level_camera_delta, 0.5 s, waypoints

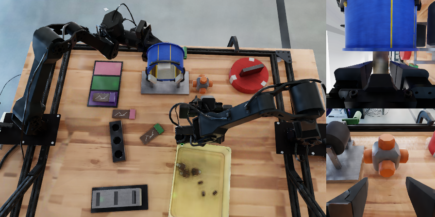R 140 807 356, 3 46 89, 100 -1 -3, 44. L -9 720 519, 94 -5 -35, 6 100 0, 30. Camera 863, -1 93 37, 100 1 0

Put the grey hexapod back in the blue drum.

R499500500500498500499 L500508500500499500470
